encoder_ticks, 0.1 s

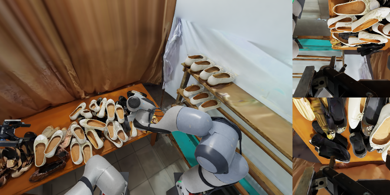R joints 17 -1 29 -123 -33 146 53, 475 160 313, 54 11 -84, -28 96 -6, 88. L joints -37 -63 72 -85 14 63 89, 174 693 466, 36 -61 -71, 86 51 0, 88. Camera -129 70 1092, 68 -2 -73, 0 -100 3
2240,2035,2382,650,1667,3711,2655,88,1630,1328,2866,1086,2211,2770,3062,88

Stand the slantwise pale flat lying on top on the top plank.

2249,2132,2403,681,1811,3811,2392,88,1630,1328,2866,1086,2211,2770,3062,88
